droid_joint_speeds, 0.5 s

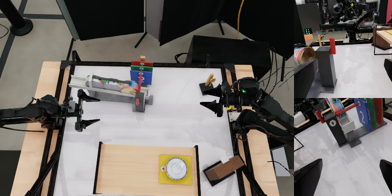R joints -38 20 23 -29 -23 11, 83 -249 199, 20 89 -41, 87 -36 -34, 71. L joints 6 2 1 -1 3 4, 17 218 193, 6 -100 -3, -100 -6 -7, 80. Camera -303 12 1066, 40 -1 -92, 2 -100 1

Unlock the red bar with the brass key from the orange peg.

[-0.53, 0.37, 0.25, -0.37, -0.35, -0.19, 0.19, 0.00, 0.00, 0.00, 0.00, 0.00, 0.00, 0.00]
